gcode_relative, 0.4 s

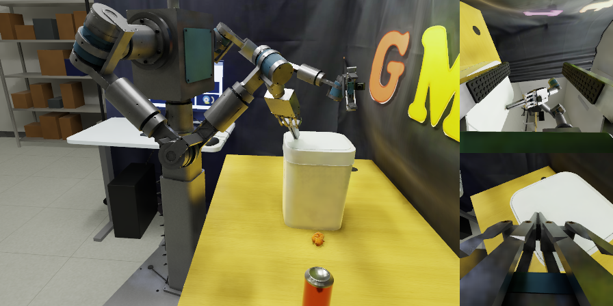R 433 16 313, 17 65 -74, 96 -27 -1, 0. L 602 120 446, 14 -99 -1, -11 -3 99, 93. Base. Camera 591 -1023 620, -34 88 -34, 93 36 0

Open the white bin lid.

T1 G91 G1 X0.8 Y1.6 Z-3.4 A0.1 B0.0 C0.0 S0.0
T2 G91 G1 X0.0 Y0.0 Z0.0 A0.0 B0.0 C0.0 S92.9
